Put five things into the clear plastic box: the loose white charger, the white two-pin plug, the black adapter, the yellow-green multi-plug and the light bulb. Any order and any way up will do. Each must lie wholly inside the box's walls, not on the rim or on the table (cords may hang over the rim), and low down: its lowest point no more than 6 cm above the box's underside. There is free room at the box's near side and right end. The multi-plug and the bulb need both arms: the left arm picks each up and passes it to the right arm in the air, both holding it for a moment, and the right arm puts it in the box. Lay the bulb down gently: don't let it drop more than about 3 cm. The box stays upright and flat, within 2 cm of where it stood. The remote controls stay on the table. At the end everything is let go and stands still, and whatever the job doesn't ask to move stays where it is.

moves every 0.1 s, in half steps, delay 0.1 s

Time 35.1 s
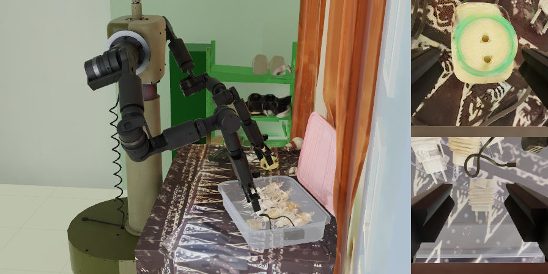C520 R542691617530595509526501403051e453628582 L567708740543591501536485408072e498631802 E500543

R502460500
R500482500
R502496500
hold
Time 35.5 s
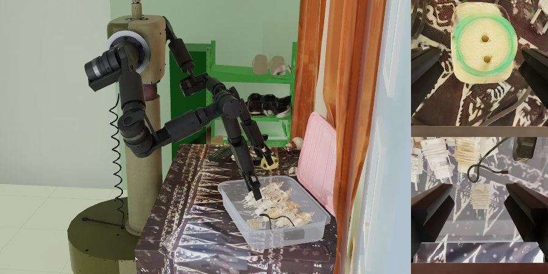C520 R542682616531595509526501403051e455624580 L567708740542591501536485408072e498631802 E500543

hold
L500500500500502500493
L498500500500502500493
L500502500500500500487
L500502500500500500487
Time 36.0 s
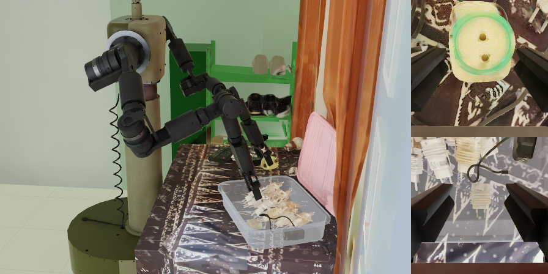C520 R542682616531595509526501403051e455624580 L567708740542591501535484408063e498631802 E500543

L500500498500500500487
L500500500500500500487
L500500500500500500487
L500502500500500500493
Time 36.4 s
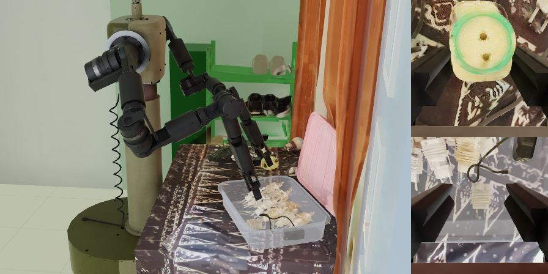C520 R542682616531595509526501403051e455624580 L567708740543591501535484408052e498631802 E500543

L500500500500500500493
L500500500500500500493
hold
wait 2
R501492514500508502526 L498486500
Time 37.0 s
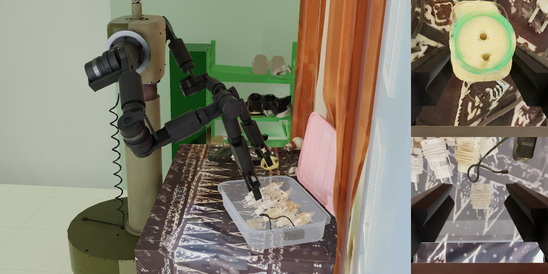C520 R542682616531595509526501403051e456624581 L567708740543591501535484408052e498631802 E500543

R504482530500516504526 L498470500
R515460563502528506518 L496438498
R521444591505542510505 L494410496
R529432610505548510500 L491424485500506498490
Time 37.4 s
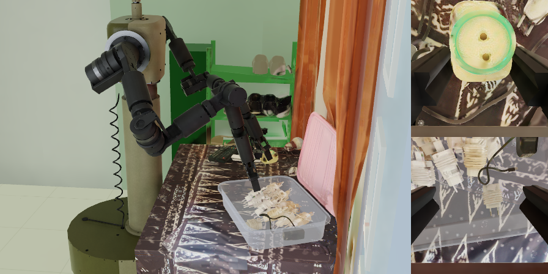C520 R543677625527596505506503400076e466625589 L566698739542591501535485408052e499630802 E500543

R525430616503552512500 L490448477500512496490
R528432624503552512500 L488464471497530488490
R528440626503550512500 L487472467494548480490
R527456632503542510500 L485480463494554478490e479560558
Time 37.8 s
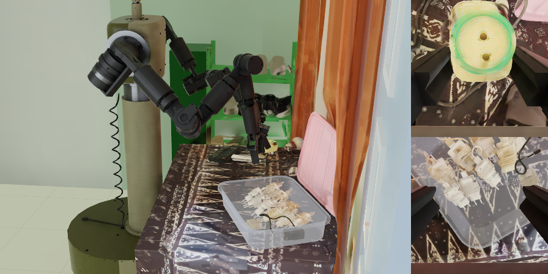C520 R548663650518598497465504407076e490621616 L563686733548587491517480403052e500630805 E500543

R527470636503534508500 L483484457494558476490e468560553
R525480636503532508500 L478488450492558477490
R527486634503532508500 L478488448494558478490
R524488629503530508500 L478488448494558478490e482530550
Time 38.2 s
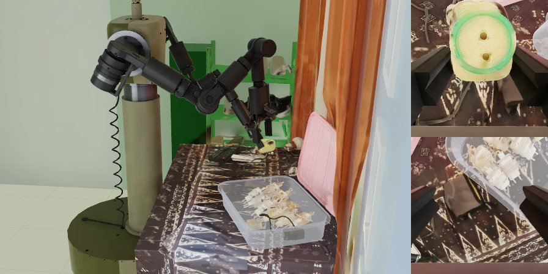C520 R554658678509599495439501421076e501610646 L560682723553577464469478407052e497639818 E500543

R522488623502528506500 L478486446492558477490e484528547
R517490585502520504500 L478490452492552481490
R510492553502510502500 L481488455493548483490
R506496524 L488490471495534486490e493508515
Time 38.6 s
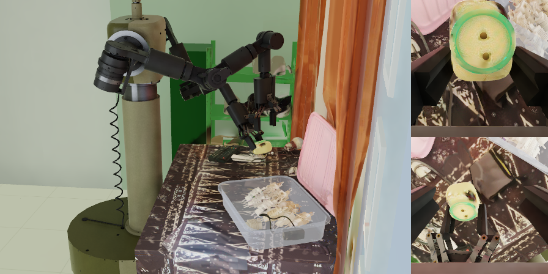C520 R558656700504600495425500433076e503597666 L554679712544566439430483431052e496643828 E500543

R500498506 L493496483497520492490e477520494
L493500490498508498490
hold
hold
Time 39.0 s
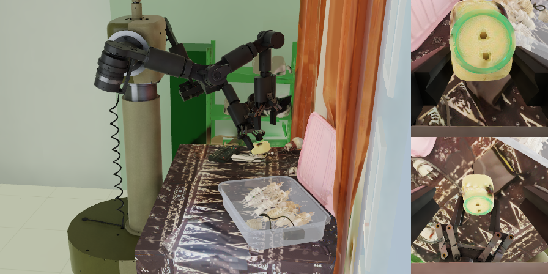C520 R558655702504600495425500434076e502595669 L553678709539563433420486441052e495644830 E500543

hold
R500520502
R500538504
R498556506
R496566506500502502500
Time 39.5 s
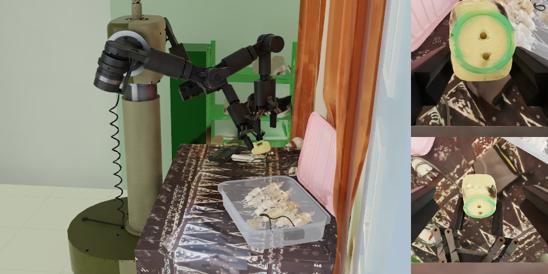C520 R559660703504600496425500434076e502598669 L553678709539563433420486441052e495644830 E500543

R496556504
R498542504
R500536504
R498532502
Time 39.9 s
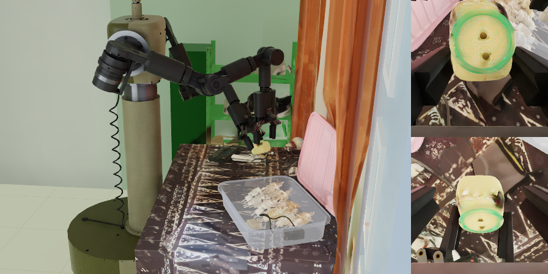C520 R559671704503600496424500435076e500603668 L553678709539563433420486441052e495644830 E500543

R498518500e501502490
R500506500e503496490
hold
hold
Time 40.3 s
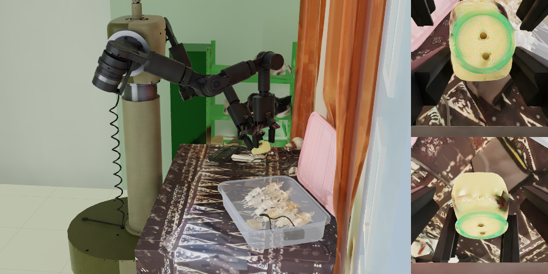C520 R558675704503600496424500435076e500604668 L553678709539563433420486441052e495644830 E500543

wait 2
R500500500500500500494
R500500500500500500494
R500500500500500500494
R500502500500500500489
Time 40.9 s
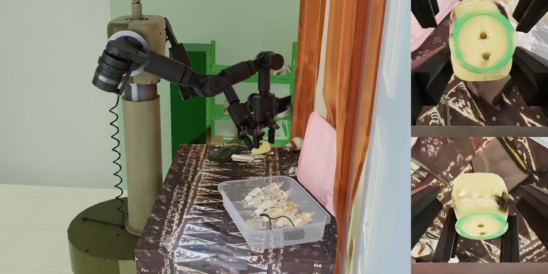C520 R558675704503600496424500435071e500604668 L553678709539563433420486441052e495644830 E500543

R500500500500500500489
R500500500500500500489
R500502498500500500489
R500500500500500500489
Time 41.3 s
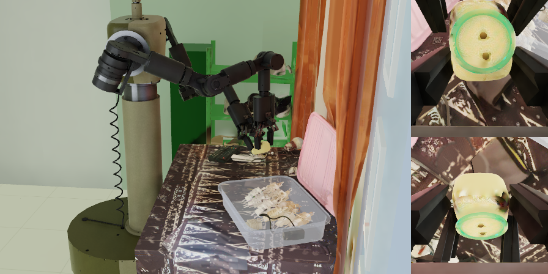C520 R558675704503600496424500435055e500604668 L553678709539563433420486441052e495644830 E500543

R500500500500500500489
R500500500500500500489
R500502500500500500494
R500502500500500500494
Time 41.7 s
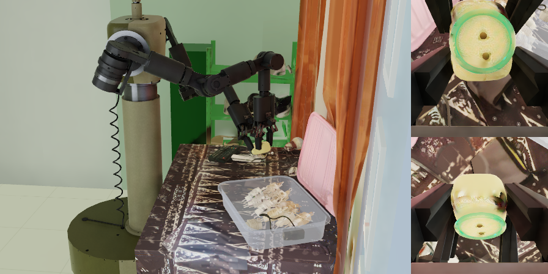C520 R558675704503600496424500435049e500604668 L553678709539563433420487441052e495644830 E500543

R500500500500500500494
R500500500500500500504
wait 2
L500502500500500500527
L500502500500500500527
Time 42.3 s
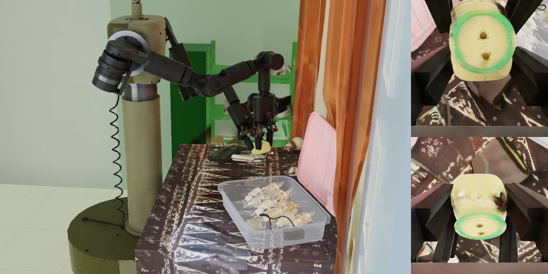C520 R558675704503600496424500435049e500604668 L553678709539563433420487441054e495644830 E500543

L502500500500500500522
L500500500500500502506
hold
hold
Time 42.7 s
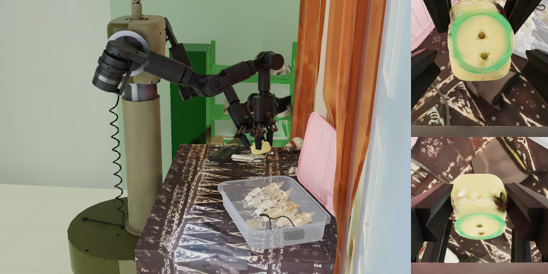C520 R558675704503600496424500435049e500604668 L553678709538563433420486441077e495644830 E500543

hold
L495490510
L488480521
R505498484 L490474549502494500500e465530509
R507496465 L494470577502486500500e448540508
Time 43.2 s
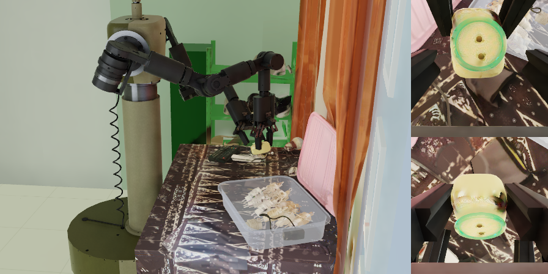C520 R558675704503600496424500435049e500604667 L551675712539563433421486441077e494645832 E500543

R502498446500496500500 L523496594504466504500
R493500434500492502500 L554518604506452504500
R481506429501474512500 L563528610508448503500e442532472
R473506430502454520500 L567530611508446503500e447526460
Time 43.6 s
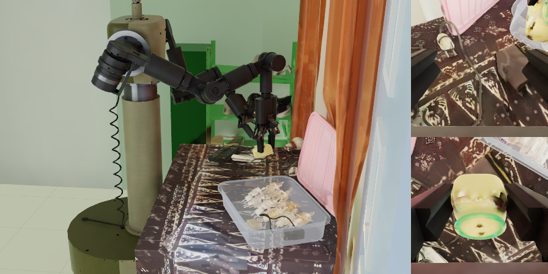C520 R558674692502600496429499430049e501608658 L559674733555566449440488421077e484652832 E500543

R462506423504446524500 L565532609506444504500
R453510413504440526500 L567530609508446503500
R449512408504440528500 L566530609508446503500
R447510408504440528500 L567530609508446503500
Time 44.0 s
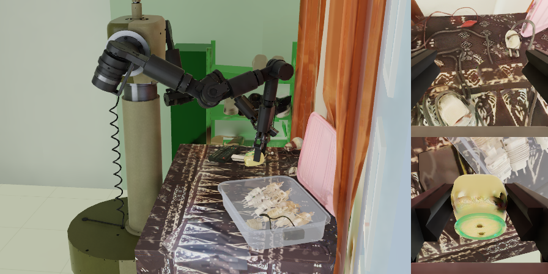C520 R549676675485599496468491406049e503608646 L574681758568570479479491403077e478654825 E500543

R449512410504440526500 L567528611508448503500e537478485
R449514414504440526500 L567524611508446503500e551468490
R463522435502454520500 L564522603508450501500
R477530456501468514500 L559520594506454502500
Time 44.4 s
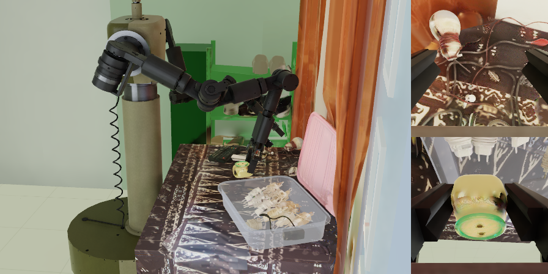C520 R538679656469594488516493401049e502608637 L588688782568572512521497402077e485650821 E500543

R484562469501484508500 L541514563506468502500e550462496
R490592477 L525506538504482502500e543470509
R495582488 L513504517502494502500
R498564496 L502500504
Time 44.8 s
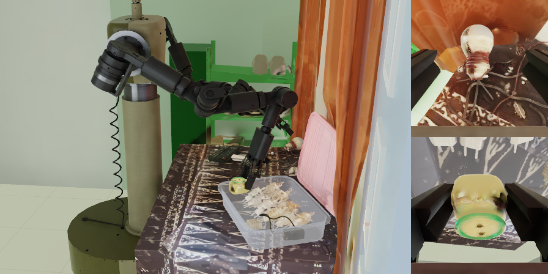C520 R535693650466593486526495404049e500612635 L596690793563572528540500408077e493643819 E500543

R500548496
R502538500 Le518490521
R500532500 Le522488524
R500528500
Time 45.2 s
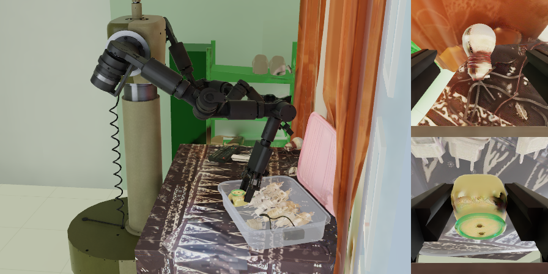C520 R535703649466593485526494404049e499615637 L596691794563572529541501409077e495642821 E500543

R500516500
hold
hold
hold
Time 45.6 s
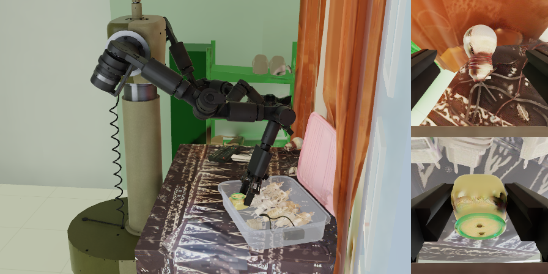C520 R535706648465593485526494404049e499615638 L596691794563572529540501409077e496642821 E500543

hold
hold
hold
hold
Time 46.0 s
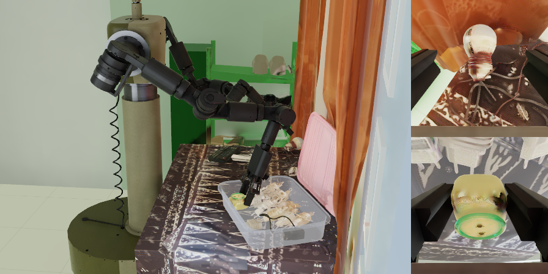C520 R535706648465593485526494404049e499615638 L596691794563572529541501409077e496641822 E500543

R500500500500500500515 L500502500500500500493
R500500500500500500515 L500500500500500500493
R500500500500500500512 L502500500500500500487
L500502500500500500492
